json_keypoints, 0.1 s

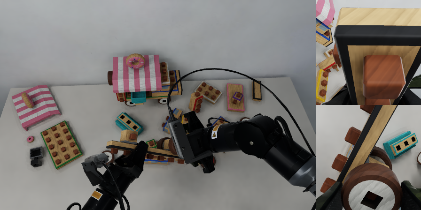R 252 -53 233, 27 53 -81, 84 28 47, 51. L 243 50 249, 84 -54 -5, -28 -50 82, 31. Camera 14 15 800, 54 -3 -84, -5 -100 0
{"right": {"points": [219.4, -116.4, 330.1, 222.0, -63.5, 216.8, 281.6, -43.2, 249.9]}, "left": {"points": [142.3, 115.2, 254.5, 236.2, 37.7, 270.0, 250.2, 63.2, 228.1]}}

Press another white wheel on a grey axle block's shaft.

{"right": {"points": [220.1, -115.1, 327.9, 238.4, -57.5, 223.1, 264.1, -48.6, 237.0]}, "left": {"points": [142.4, 115.4, 254.2, 240.4, 45.4, 256.8, 245.9, 55.5, 240.3]}}
